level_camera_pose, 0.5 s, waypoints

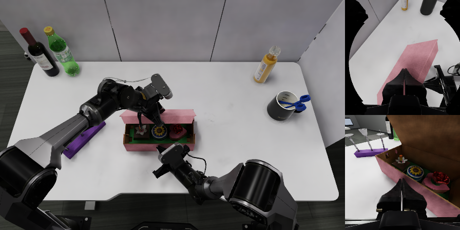R -41 794 268, -59 42 69, 76 2 65, 0. L -37 681 365, 44 86 27, 50 1 -86, 0. Camera 853, 0 89 45, 100 0 0
R490698317441542569576502565000 L491670341544586527550501414000

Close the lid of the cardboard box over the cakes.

R492698312441542569576502565015 L491674339543587525550500413000
